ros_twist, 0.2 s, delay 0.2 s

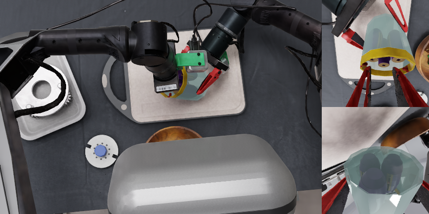R 378 -54 89, -67 65 -35, -73 -50 47, 86. L 380 -10 150, 0 -19 -98, -100 2 0, 30. Camera 154 39 1038, 17 -2 -99, -12 -99 0

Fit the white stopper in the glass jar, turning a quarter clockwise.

right_twist: {linear: {x: 0.000, y: 0.000, z: 0.000}, angular: {x: 0.00, y: 0.00, z: 0.00}}
right_gripper: {position: 0.060}
left_twist: {linear: {x: -0.074, y: 0.134, z: 0.034}, angular: {x: 0.03, y: -0.01, z: -0.27}}
left_gripper: {position: 0.029}
